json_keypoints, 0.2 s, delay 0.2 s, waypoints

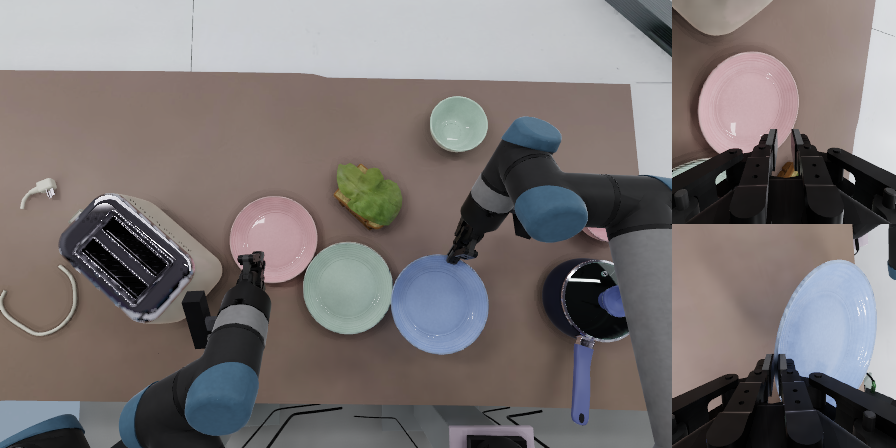R 499 -244 111, -58 17 -80, -76 23 61, 5. L 468 142 191, 60 4 -80, 80 6 60, 14. Camera 441 5 875, 15 -1 -99, 2 -100 1
{"right": {"points": [568.8, -265.1, 206.9, 508.7, -247.3, 103.8, 489.6, -241.4, 119.0]}, "left": {"points": [396.5, 136.4, 287.3, 481.9, 142.8, 201.5, 454.5, 140.7, 180.9]}}

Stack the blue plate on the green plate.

{"right": {"points": [534.1, -188.3, 217.6, 491.9, -140.8, 115.3, 481.0, -128.5, 127.5]}, "left": {"points": [397.1, 136.8, 287.4, 482.4, 143.4, 201.5, 455.1, 141.2, 181.0]}}
